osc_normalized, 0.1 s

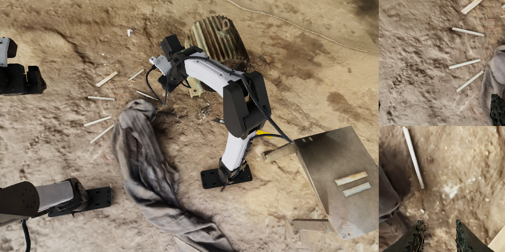R 385 -84 118, 32 23 -92, 65 -76 3, 29. L 272 307 320, 46 0 -89, -1 -100 -1, 94. Camera -103 -22 778, 40 -16 -90, -18 -98 10

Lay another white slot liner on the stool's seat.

[0.017, 0.046, -0.075, 0.007, 0.011, 0.051, 0.38, 0.000, 0.000, 0.000, 0.000, 0.000, 0.000, -1.00]
